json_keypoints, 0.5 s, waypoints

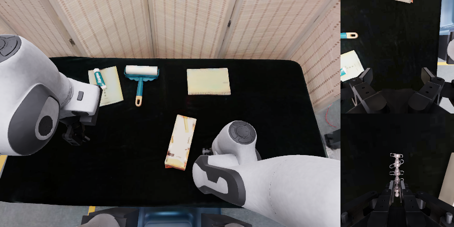R 309 -172 54, -2 1 -100, 4 100 1, 10. L 332 250 323, 1 -1 -100, -100 0 -1, 85. Camera 153 -5 869, 38 3 -92, 6 -100 -1
{"right": {"points": [311.0, -173.5, 174.3, 308.5, -187.1, 54.2, 309.9, -157.1, 54.5]}, "left": {"points": [330.4, 251.6, 443.3, 279.7, 249.8, 322.6, 384.5, 250.1, 324.0]}}

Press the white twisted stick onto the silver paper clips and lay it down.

{"right": {"points": [313.9, -172.8, 179.7, 313.2, -183.5, 59.8, 314.3, -163.5, 59.7]}}
